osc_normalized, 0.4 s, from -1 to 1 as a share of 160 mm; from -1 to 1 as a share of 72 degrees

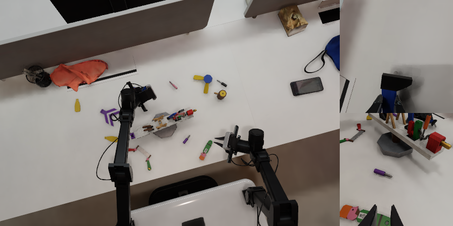R 292 -204 110, 45 78 -44, 87 -50 -1, 16. L 640 74 25, 57 -46 -68, -82 -24 -53, 14. Camera 277 27 1353, 16 -4 -99, -26 -97 0

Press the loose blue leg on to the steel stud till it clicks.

[0.000, 0.000, 0.000, 0.000, 0.000, 0.000, 0.64, -0.007, -0.006, 0.155, 0.000, 0.000, 0.000, 1.00]
